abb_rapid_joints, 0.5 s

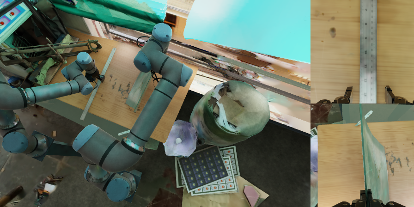R joints 80 -67 53 -71 -85 -4, 639 -275 399, -6 10 -99, 9 99 9, 4. L joints 62 -61 102 -130 -90 -31, 595 166 25, 0 0 -100, -7 100 0, 54. Camera 212 -455 1273, 28 11 -95, 38 -93 0
T_ROB_R: MoveAbsJ [80.5,-67.3,52.6,-70.5,-84.8,-3.8], vmax, fine, tool0;
T_ROB_R: g_MoveTo 3.8;
T_ROB_L: MoveAbsJ [62.0,-60.7,101.7,-130.3,-90.1,-31.5], vmax, fine, tool0;
T_ROB_L: g_MoveTo 54.2;

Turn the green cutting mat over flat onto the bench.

T_ROB_R: MoveAbsJ [87.7,-68.3,44.1,-65.6,-89.8,4.9], vmax, fine, tool0;
T_ROB_R: g_MoveTo 0.5;
T_ROB_L: g_MoveTo 54.1;
